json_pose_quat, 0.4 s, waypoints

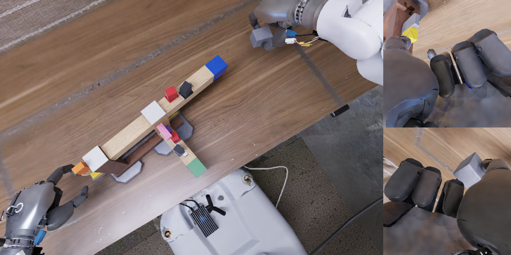R 590 -341 205, 1 0 -100, -95 30 -1, 30, tips -23 -144 236, -19 -179 235, -4 -138 138, 19 -142 130, 33 -145 124. L 532 239 147, 6 -48 -88, 100 4 5, 34, tips -49 146 229, -47 186 230, -18 138 131, 4 142 127, 22 144 123. Camera 386 2 768, 18 -11 -98, -54 -84 0
{"right": {"position": [0.590, -0.341, 0.205], "rotation": [0.007, -0.591, 0.806, -0.002], "gripper": 0.030, "thumb": [-0.023, -0.144, 0.236], "index": [-0.019, -0.179, 0.235], "middle": [-0.004, -0.138, 0.138], "ring": [0.019, -0.142, 0.130], "little": [0.033, -0.145, 0.124]}, "left": {"position": [0.532, 0.239, 0.147], "rotation": [0.194, 0.677, 0.693, -0.154], "gripper": 0.034, "thumb": [-0.049, 0.146, 0.229], "index": [-0.047, 0.186, 0.230], "middle": [-0.018, 0.138, 0.131], "ring": [0.004, 0.142, 0.127], "little": [0.022, 0.144, 0.123]}}

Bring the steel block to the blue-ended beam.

{"right": {"position": [0.587, -0.240, 0.242], "rotation": [0.010, -0.704, 0.710, 0.000], "gripper": 0.000}, "left": {"position": [0.531, 0.238, 0.147], "gripper": 0.036, "index": [-0.047, 0.185, 0.230], "little": [0.022, 0.145, 0.123]}}
